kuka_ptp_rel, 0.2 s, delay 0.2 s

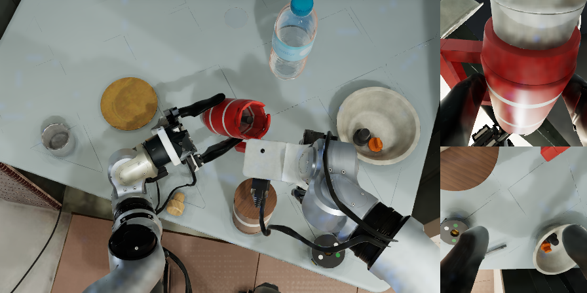R joints -113 -58 99 -11 43 54 55, 309 -115 161, 23 8 -97, 97 0 24, 55. L joints -60 -14 112 51 -94 75 71, 385 5 117, 58 -81 8, 63 51 58, 59. Camera 87 -28 937, 30 4 -95, 15 -99 0

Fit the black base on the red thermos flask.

R: PTP_REL {A1 5.32, A2 -4.73, A3 0.93, A4 -4.56, A5 3.94, A6 3.36, A7 -5.25}
R: GRIP(70.6)
L: PTP_REL {A1 -0.07, A2 -0.10, A3 0.14, A4 -0.07, A5 -0.28, A6 0.02, A7 0.20}
L: GRIP(46.2)
